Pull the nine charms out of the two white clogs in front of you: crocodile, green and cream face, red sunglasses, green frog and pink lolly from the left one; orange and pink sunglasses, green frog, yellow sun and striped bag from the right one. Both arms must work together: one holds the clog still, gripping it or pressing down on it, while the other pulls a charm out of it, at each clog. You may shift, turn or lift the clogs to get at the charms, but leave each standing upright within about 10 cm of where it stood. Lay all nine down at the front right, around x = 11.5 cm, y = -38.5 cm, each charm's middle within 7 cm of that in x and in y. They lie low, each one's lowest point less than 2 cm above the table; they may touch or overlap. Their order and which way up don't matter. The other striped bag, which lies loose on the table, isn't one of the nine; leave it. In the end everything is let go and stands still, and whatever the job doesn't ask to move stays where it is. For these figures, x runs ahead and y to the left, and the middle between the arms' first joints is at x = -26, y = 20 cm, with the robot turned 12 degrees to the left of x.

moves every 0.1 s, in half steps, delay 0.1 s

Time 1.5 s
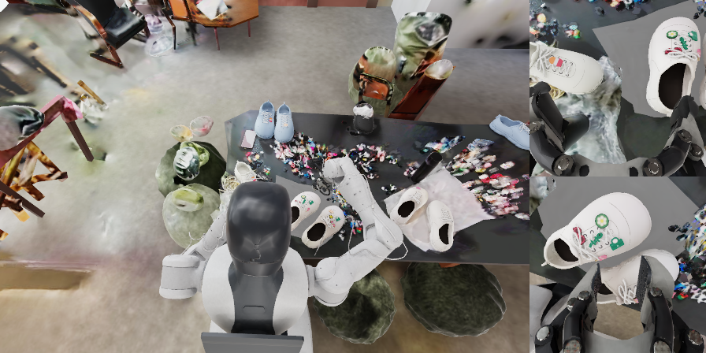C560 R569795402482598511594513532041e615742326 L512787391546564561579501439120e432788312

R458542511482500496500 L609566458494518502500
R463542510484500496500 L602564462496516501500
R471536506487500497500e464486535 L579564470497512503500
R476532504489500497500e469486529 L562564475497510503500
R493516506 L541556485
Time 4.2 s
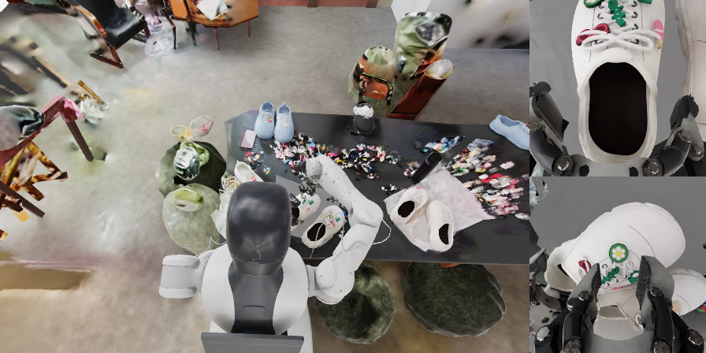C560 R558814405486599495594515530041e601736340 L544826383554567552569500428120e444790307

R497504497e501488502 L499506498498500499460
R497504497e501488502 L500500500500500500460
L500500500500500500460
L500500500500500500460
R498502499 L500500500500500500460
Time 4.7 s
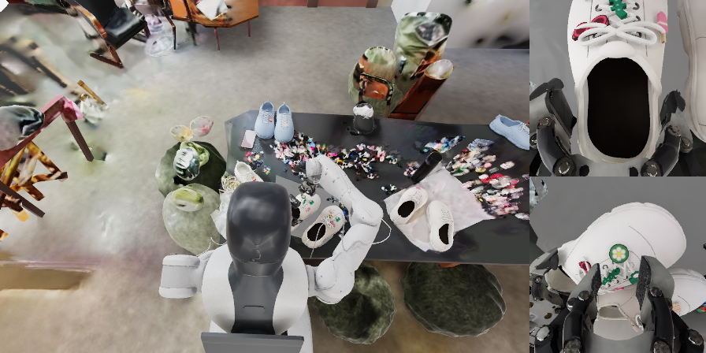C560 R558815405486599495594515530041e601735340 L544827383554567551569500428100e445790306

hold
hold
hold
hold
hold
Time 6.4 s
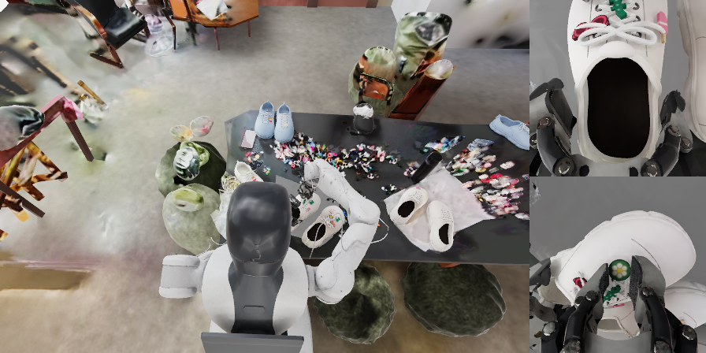C560 R557822405486599496594515531023e599736341 L544827383554567551569500428100e445790306

R499502498498500501478
R501490502
R500480506
R499450521
R501428535
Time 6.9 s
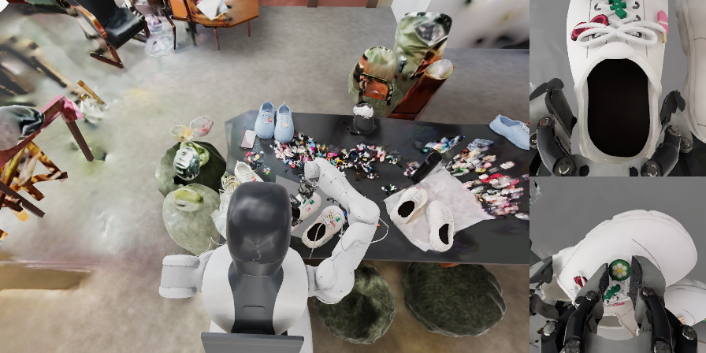C560 R557818405486599493594516531023e599735342 L544827382554567551569499428100e445790306

R502446531
R499482513
hold
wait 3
R520484490502500499490
R538470481
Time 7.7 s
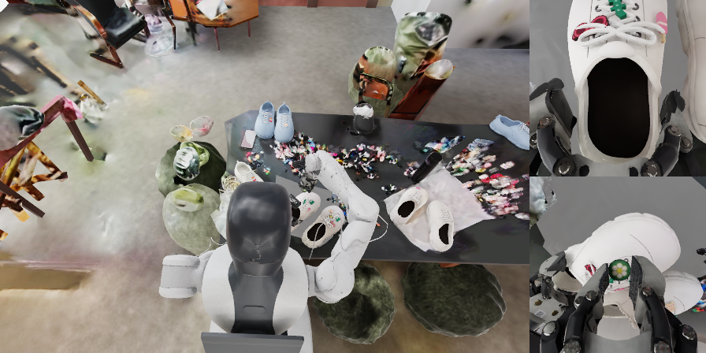C560 R557811408485599495594516531023e600731341 L544827382554567551569500428099e445790306

R567466472506502498490
R579470464508504498490
R599482453508504498490
R610492448508504498490e575482416
R619498441508506498490e570488407
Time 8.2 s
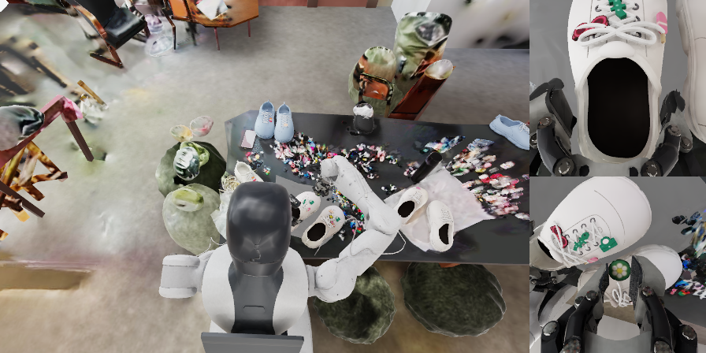C560 R579805398487599501595512530023e615728326 L544827382554567551569500428099e445790306

R619498441510506497490
R619498441510506497490
R618498439510504497490
R619502441510506497490
R617504442508506498490
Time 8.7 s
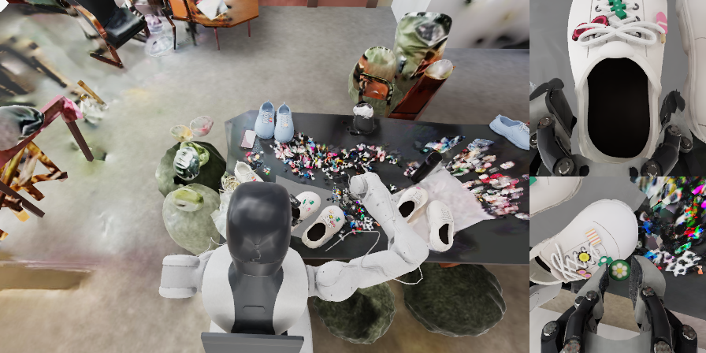C560 R610806382490599509596508528023e628728302 L544827382554567551569500428099e445790306

R617512442508506498490
R617518442510508497490
R618530439510508497490
R616538438508506498490
R614548438506506498490
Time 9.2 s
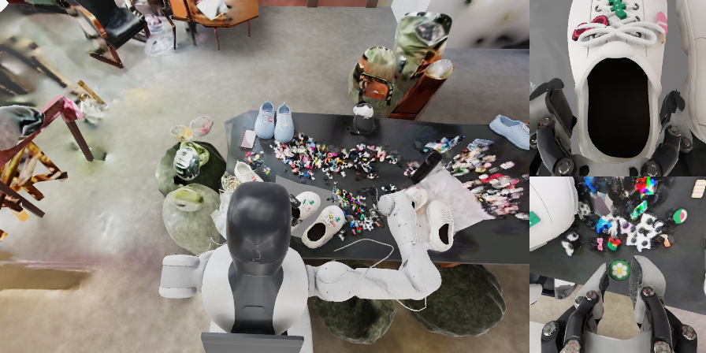C560 R636810370492598517597504526023e631730284 L544827382554567551569500428099e445790306

R612554441506508498490
R610558439503508497490
R608560438503506497490
R591562446503506497490
R578564452503506497490
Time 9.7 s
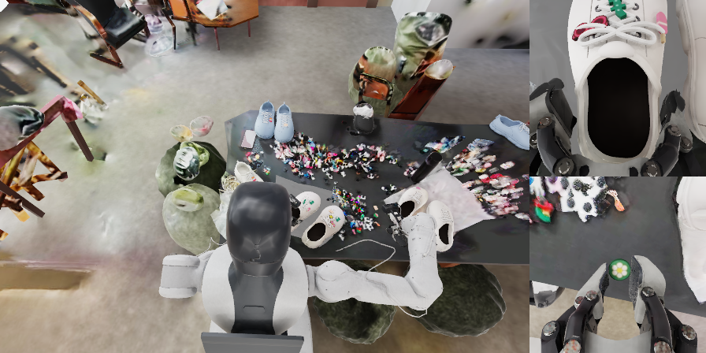C560 R665825355494597525598501521023e631731280 L544827382554567551569500428099e445790306

R551560468
R540558473
R521546484
R513534486
R506518492498500501518
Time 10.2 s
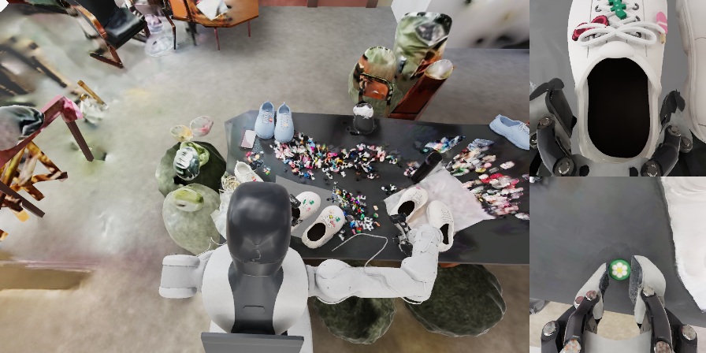C560 R674837351495596526598500520023e631732286 L544827382554567551569500428099e445790306

R503506495498500501518
R502502499500500500514
hold
hold
hold
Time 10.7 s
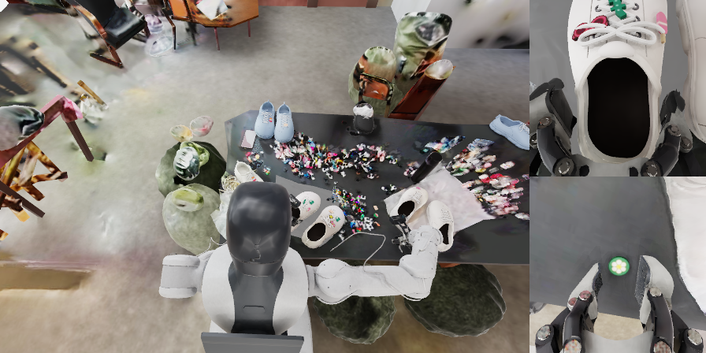C560 R674839350495597525598500520039e631732286 L544827382554567551569500428099e445790306

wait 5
R490474503
R481448507
R462424527502496501500
R443418536501492504500
R417420552502486508500
R399426556500482508500
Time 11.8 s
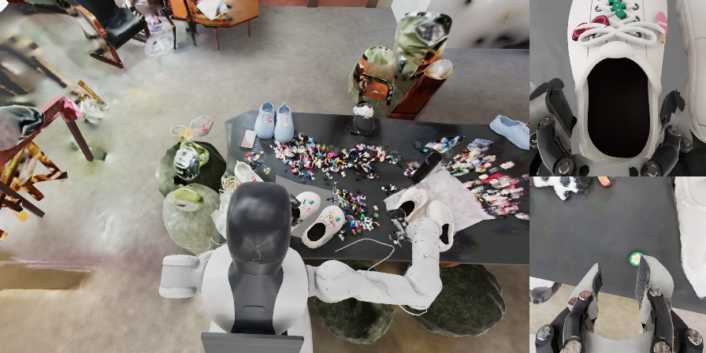C560 R662823354491597521597503526039e631731279 L544827382554567551569500428099e445790306

R388432559500480508500
R385436558500482508500
R381446559498480509500
R376452562497478511500
R376464562496478509500
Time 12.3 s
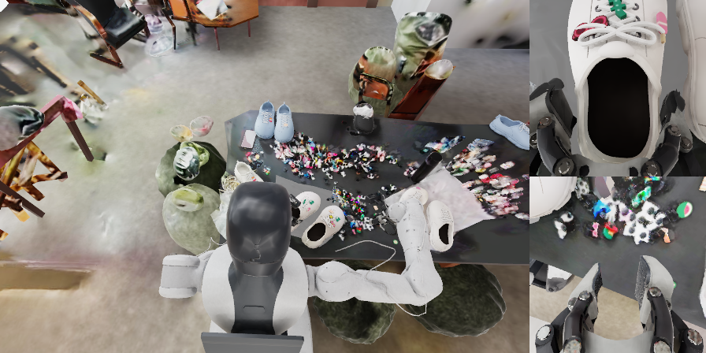C560 R635810367480597516591512539039e631730282 L544827382554567551569500428099e445790306

R376472562496476509500
R374484561496476509500
R375492561496476509500
R372498557494476510500e476518589
R375500559494478510500e469526591
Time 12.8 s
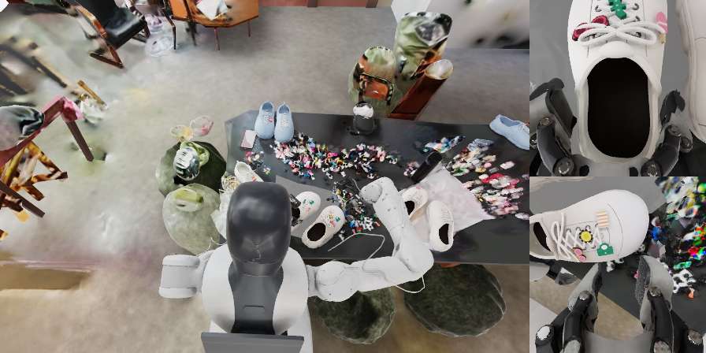C560 R600805384469595506578522558039e627729304 L544827382554567551569500428099e445790306

R376510554493478512500
R387514549494478510500
R409528539497486505500
R427540530499494502500
R453544517
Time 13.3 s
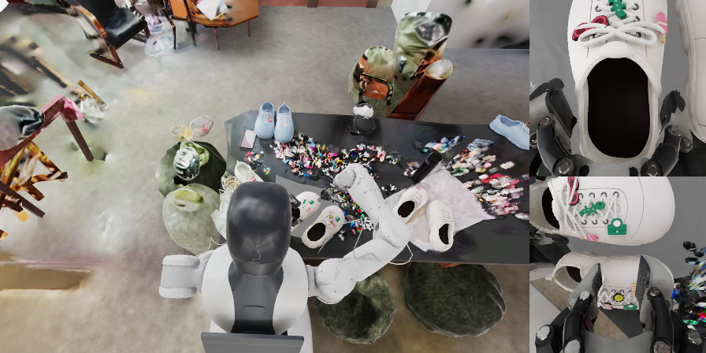C560 R573810396461592498567530568039e619734322 L544827382554567551569500428099e445790306

R466540511
R485522504
R496508499
hold
hold
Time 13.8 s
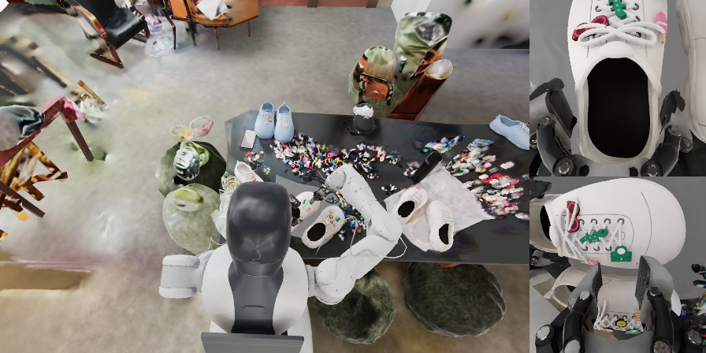C560 R568815397461592497567531568039e615736327 L544827382554567551569500428099e445790306

R498512501
R496526499
R491530496
R491526498
R492518500
R494514500
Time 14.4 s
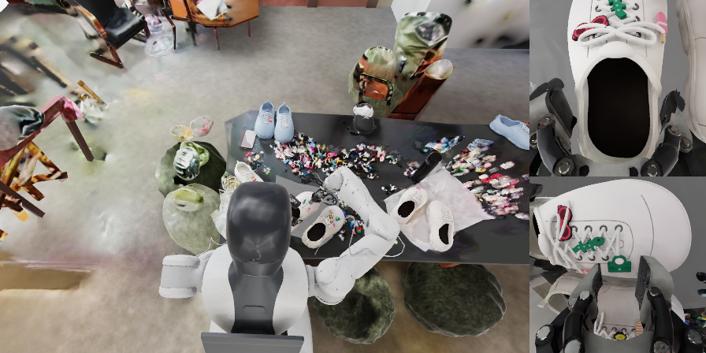C560 R567820397461592497567530568039e614738327 L544827382554567551569500428099e445790306

R498508499500500500461
R499504498500500500461
R499502498498500501475
R499502498498500501476
R499502498499500498476
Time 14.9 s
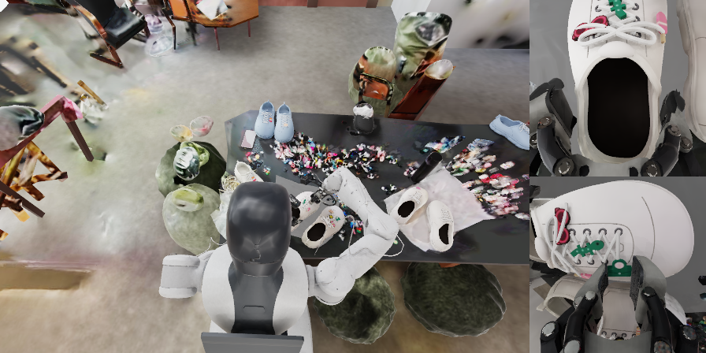C560 R566822397461592497567531568025e614738328 L544827383554567551569500428099e445790306

R504490499
R508480500
R519450503
R529426507
R518446514
